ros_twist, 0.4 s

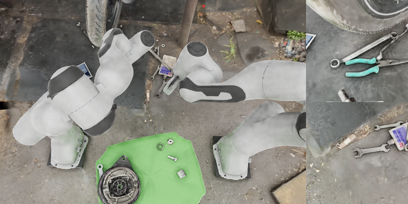R 233 -105 254, 9 15 -99, 82 -57 -1, 35. L 425 148 191, 35 41 -84, 76 -65 0, 16. Camera -308 -11 1187, 42 1 -91, 6 -100 2

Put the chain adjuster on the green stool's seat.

right_twist: {linear: {x: 0.244, y: 0.005, z: -0.131}, angular: {x: 0.08, y: -0.03, z: -0.68}}
right_gripper: {position: 0.018}
left_twist: {linear: {x: -0.204, y: -0.056, z: 0.180}, angular: {x: -0.17, y: 0.15, z: 0.00}}
left_gripper: {position: 0.000}
